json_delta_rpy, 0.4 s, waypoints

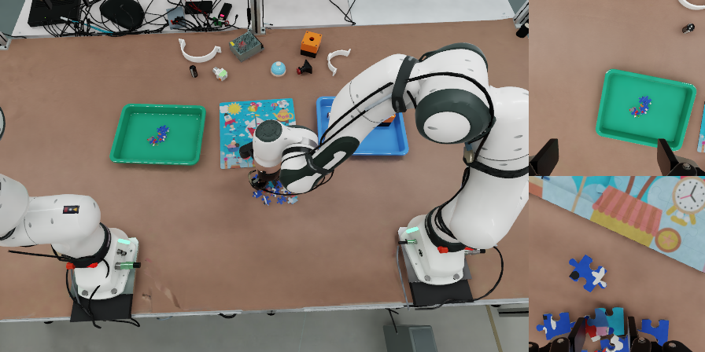R 208 -12 20, 0 0 -100, 45 -89 0, 42. L 530 491 506, 0 4 -100, 10 -99 -4, 90. Camera -233 9 1076, 41 0 -91, -4 -100 -1

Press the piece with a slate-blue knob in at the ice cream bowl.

{"right": {"position": {"x": 2.3, "y": 3.7, "z": -7.4}, "rotation": {"roll": 0.3, "pitch": 0.3, "yaw": 1.5}}}
